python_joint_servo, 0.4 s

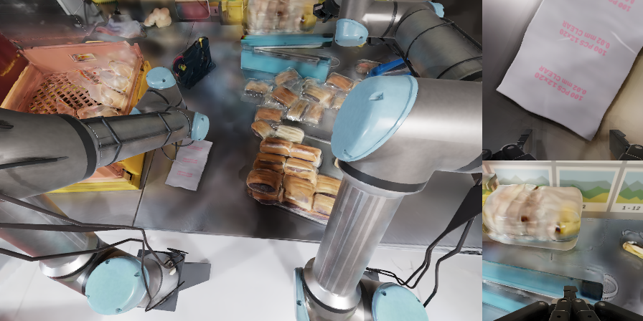R joints 86 -54 66 -142 -85 -186, 890 -213 288, 64 4 -77, 6 -100 0, 0. L joints 75 -70 116 -136 -90 -35, 532 296 20, 0 0 -100, -33 94 0, 87. Camera 72 -3 757, 43 8 -90, 9 -99 -5
right.servo_j([1.501, -0.941, 1.157, -2.480, -1.488, -3.242])
right.gripper.move(0.000)
left.servo_j([1.303, -1.225, 2.029, -2.376, -1.573, -0.605])
left.gripper.move(0.087)

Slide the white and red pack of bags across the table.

left.servo_j([1.172, -1.257, 2.142, -2.455, -1.573, -0.482])
